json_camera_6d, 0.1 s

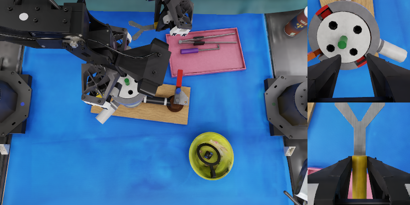R 14 -217 576, -48 27 84, -22 -96 19, 16. L -77 -47 461, 11 23 97, -26 94 -20, 29. Camera 668, 3 -21 -98
{"right": {"position": [0.014, -0.217, 0.576], "rotation": [-0.852, 0.092, -0.516, -0.217, -0.958, 0.187], "gripper": 0.016}, "left": {"position": [-0.077, -0.047, 0.461], "rotation": [0.958, 0.232, -0.169, -0.264, 0.944, -0.197], "gripper": 0.029}}

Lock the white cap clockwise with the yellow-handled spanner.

{"right": {"position": [-0.010, -0.206, 0.546], "rotation": [-0.841, 0.119, -0.527, -0.244, -0.954, 0.174], "gripper": 0.000}, "left": {"position": [-0.085, -0.033, 0.455], "rotation": [0.970, 0.168, -0.176, -0.197, 0.967, -0.164], "gripper": 0.028}}
